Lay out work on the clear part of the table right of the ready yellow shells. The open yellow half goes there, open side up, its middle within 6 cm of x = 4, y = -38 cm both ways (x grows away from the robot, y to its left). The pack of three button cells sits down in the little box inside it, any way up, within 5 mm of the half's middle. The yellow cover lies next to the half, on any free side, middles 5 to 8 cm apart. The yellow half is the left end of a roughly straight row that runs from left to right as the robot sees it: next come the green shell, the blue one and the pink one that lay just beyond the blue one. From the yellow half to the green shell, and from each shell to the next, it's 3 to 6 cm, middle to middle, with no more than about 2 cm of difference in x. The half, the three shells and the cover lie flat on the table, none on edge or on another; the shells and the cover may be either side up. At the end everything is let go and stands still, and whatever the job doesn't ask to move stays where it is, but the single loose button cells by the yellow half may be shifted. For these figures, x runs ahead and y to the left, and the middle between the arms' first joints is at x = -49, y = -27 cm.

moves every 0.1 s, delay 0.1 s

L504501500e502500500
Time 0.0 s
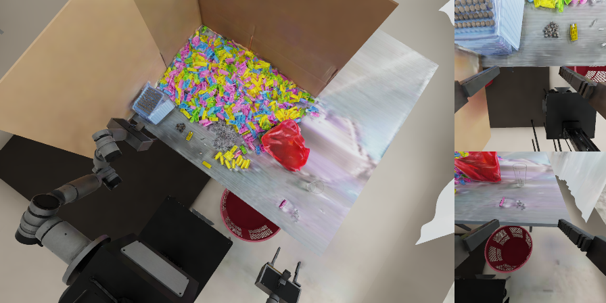C581 R565778188546561564582497443092e506759078 L411778318518595525580500440093e371763275

L515503500497498499500e508498501
R499499502 L527507498495495499500e515495503
L539509495494494499500e521494503
L547511492492493499500e526491503
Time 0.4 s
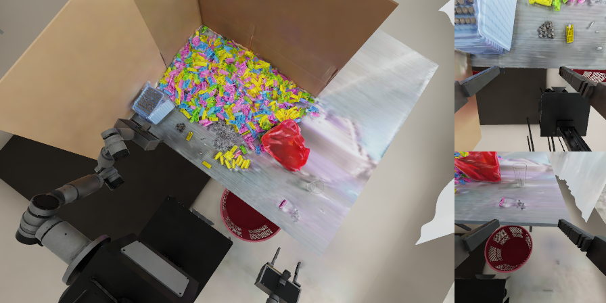C581 R565778188546561564582497443092e506759078 L419781316517596520583497444093e375762275

L554513488492492500500e530489502
L556513485492491502500e532487502
L555512483493490503500e534484502
L553511482495490503500e533484500
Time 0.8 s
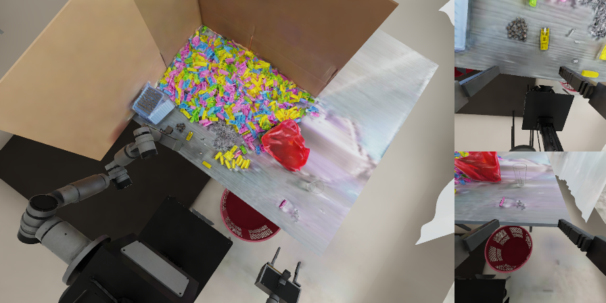C581 R565778189546561564582497443092e506759078 L441788310512599510590493457093e387757276

L547512481497490504500e530483499
L542509483499491504500e528483499
L535507486500492503500e525484498
L527505488500492503500e521486497
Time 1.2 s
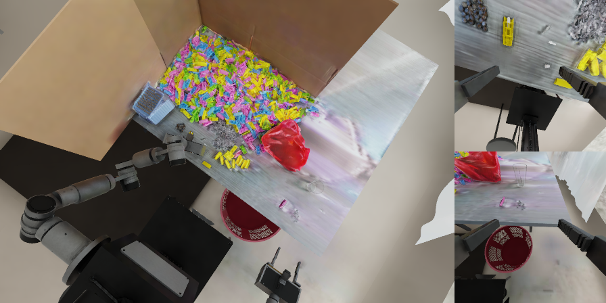C581 R565778189546561564582497444092e506759078 L460794303505600508596498471093e400751276

L519503492501494502500e515488498
L512500496501497501500e508493500
L505499499e504496500
L502498501
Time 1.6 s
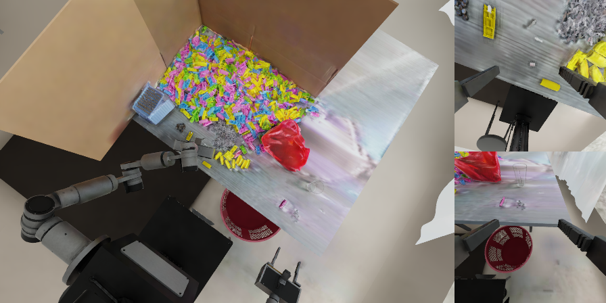C581 R565778189546561564582497444092e506759078 L466796299501600509597501478093e406747275

L502498501
L502498501
L501499501
L501499501
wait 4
L500509501500502500500e496504500
L500528501500506500500e490510499
L499531500500506500500e489511498
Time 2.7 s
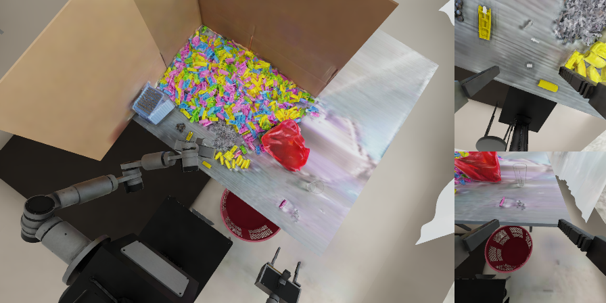C581 R565778189546561564582497444092e506759078 L468798299502600509597500475093e405747275

L498515500e494506499
L500503500
hold
hold
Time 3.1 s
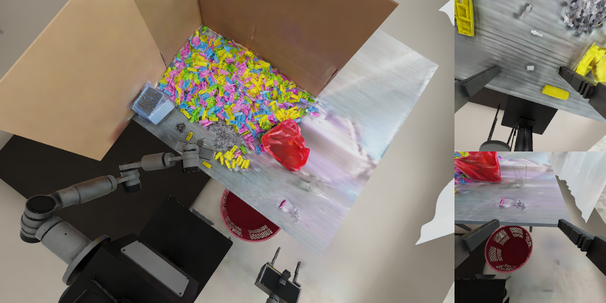C581 R565778189546561564582497444092e506759078 L467805299502600508596501472093e403749274

hold
R500500500500500500460 L500501500500500500460
R500500500500500500460 L500502500500500500460
R500500500500500500460 L500502501500500500460
R500500500500500500461 L500502501500500500460
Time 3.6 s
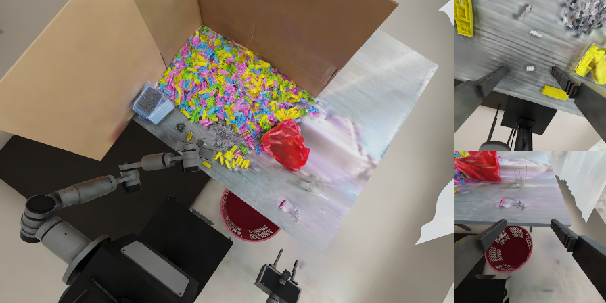C581 R565778189546561564582497444069e506759078 L467805299502600508596500472069e403749274

R500500500500500500474 L500502500500500500470
R500500500500500500487 L499502500500500500483
R500500500500500500495 L500502500500500500493
L500503500
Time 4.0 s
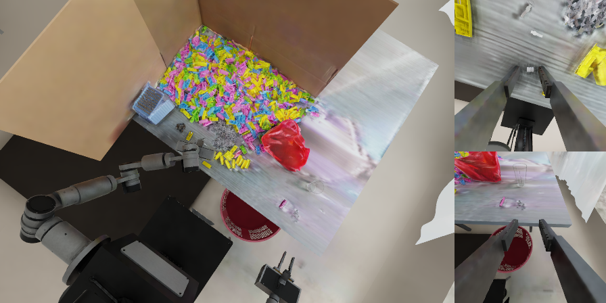C581 R565778189546561564582497444032e506759078 L467806299502600508596500472029e403750274

L500503500
L500503500
L500500500
L500500500
L499501500
L499499499
hold
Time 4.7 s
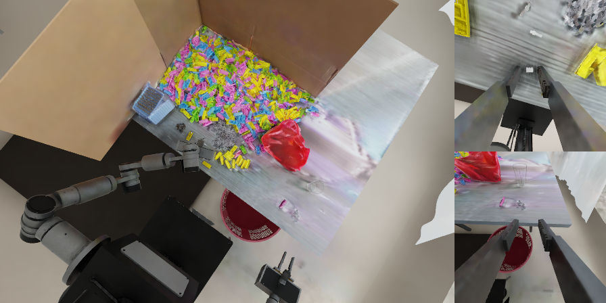C581 R565778189546561564582497444031e506759078 L468806299502600509596500472027e403750274

hold
hold
L501497500
L503494499
L502496499500500500474
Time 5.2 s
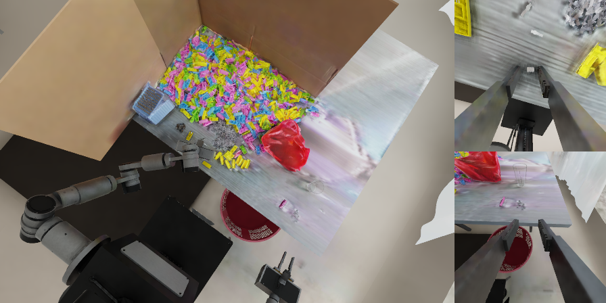C581 R565778189546561564582497444031e506759078 L467805299502600509596501472027e403750274

L500499500500500500474
L500500500500500500485
L500500500500500500493
L500500500500500500493
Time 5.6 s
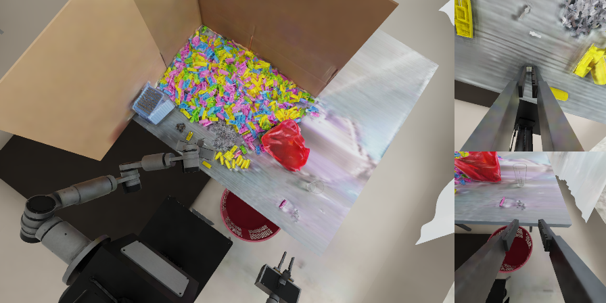C581 R565778189546561564582497444031e506759078 L468805299502600509596501472009e403749274

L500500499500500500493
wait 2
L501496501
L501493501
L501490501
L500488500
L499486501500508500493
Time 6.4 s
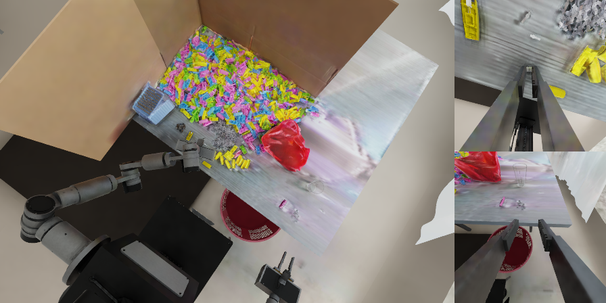C581 R565778189546561564582497444031e506759078 L468802300501600509596501471009e404748275

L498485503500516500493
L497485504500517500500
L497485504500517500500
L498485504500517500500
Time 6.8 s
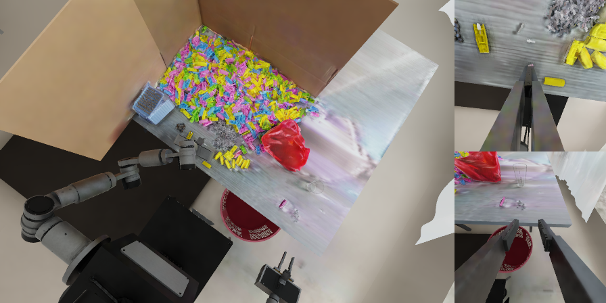C581 R565778189546561564582497444031e506759078 L467795300504600508587500451000e403746278

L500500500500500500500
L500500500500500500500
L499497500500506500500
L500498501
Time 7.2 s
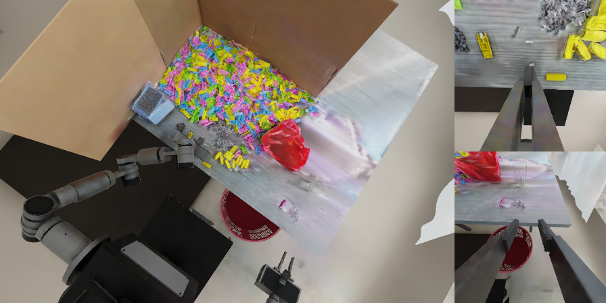C581 R565778189546561564582497444031e506759078 L467793301504600507582501443000e402744280

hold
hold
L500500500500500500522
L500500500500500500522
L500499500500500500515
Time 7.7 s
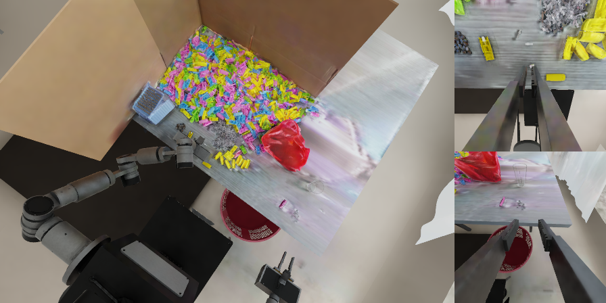C581 R565778189546561564582497444031e506759078 L467792301505600507581500442014e402744281

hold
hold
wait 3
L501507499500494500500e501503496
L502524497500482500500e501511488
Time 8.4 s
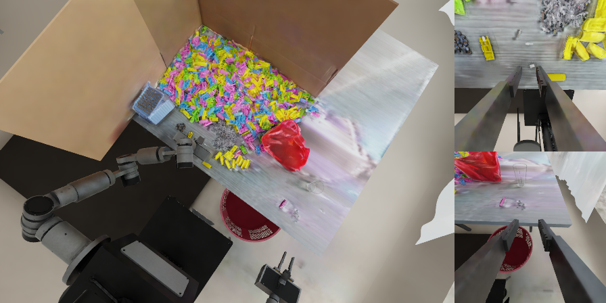C581 R565778189546561564582497444031e506759078 L467793301504600508583501444022e402745280

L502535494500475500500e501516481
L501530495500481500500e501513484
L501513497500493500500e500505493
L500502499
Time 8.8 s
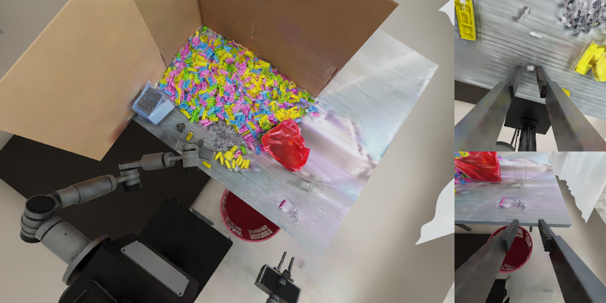C581 R565778189546561564582497444031e506759078 L467804299502600508595501469022e403749275

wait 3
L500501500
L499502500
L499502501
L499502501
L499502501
